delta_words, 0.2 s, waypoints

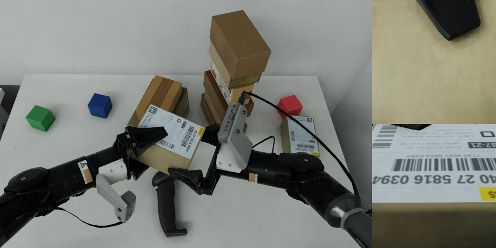R 11 532 284, -91 26 31, 35 9 93, 93. L -44 511 291, 85 15 51, -16 99 -2, 80. Camera 779, 2 83 55, 100 -3 0

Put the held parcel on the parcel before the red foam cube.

R up 1 near 2 tipaway 0 close 40 L up 1 tipaway 0 close 40
